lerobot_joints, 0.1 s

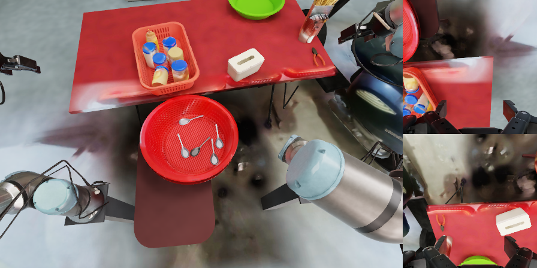R joints 50 -122 108 -99 -73 -37, 401 -561 428, 47 0 -88, -1 100 -1, 88. L joints 71 -126 112 -104 -82 -16, 377 552 417, 47 -1 -88, 1 100 -1, 88. Camera -154 3 928, 44 -2 -90, -8 -100 -1
{"right_j1.pos": 50.0, "right_j2.pos": -121.9, "right_j3.pos": 108.3, "right_j4.pos": -98.7, "right_j5.pos": -72.7, "right_j6.pos": -37.2, "right_grip.pos": 100, "left_j1.pos": 71.4, "left_j2.pos": -126.1, "left_j3.pos": 112.4, "left_j4.pos": -103.7, "left_j5.pos": -82.1, "left_j6.pos": -16.2, "left_grip.pos": 100}

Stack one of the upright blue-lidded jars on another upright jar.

{"right_j1.pos": 66.9, "right_j2.pos": -106.2, "right_j3.pos": 103.8, "right_j4.pos": -115.1, "right_j5.pos": -82.3, "right_j6.pos": -24.9, "right_grip.pos": 100, "left_j1.pos": 71.4, "left_j2.pos": -126.1, "left_j3.pos": 112.4, "left_j4.pos": -103.7, "left_j5.pos": -82.1, "left_j6.pos": -16.2, "left_grip.pos": 100}
